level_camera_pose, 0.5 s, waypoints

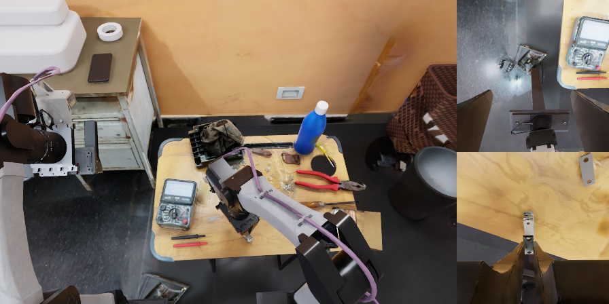R 53 798 205, 0 100 -1, 81 0 59, 9. L -311 544 270, 0 89 46, 100 -3 4, 87. Camera 847, 1 87 49, 100 -1 0
R513699301500600499581500559009 L422636317500589546600497504087

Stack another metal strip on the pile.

R513701301500600500579500561000
